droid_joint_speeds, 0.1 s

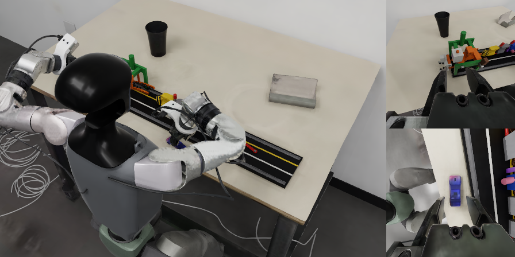R joints -74 -31 65 -4 64 71 16, 258 9 37, 6 35 -94, 98 -19 -1, 41. L joints 32 80 48 1 -62 42 -37, 264 368 155, 81 -14 -57, -18 -98 0, 34. Camera -354 -464 923, 56 39 -73, 57 -82 0

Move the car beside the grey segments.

[0.08, 0.04, 0.06, 0.03, -0.07, -0.09, -0.03, 0.52, 0.00, 0.00, 0.00, 0.00, 0.00, 0.00, 0.00, 0.60]
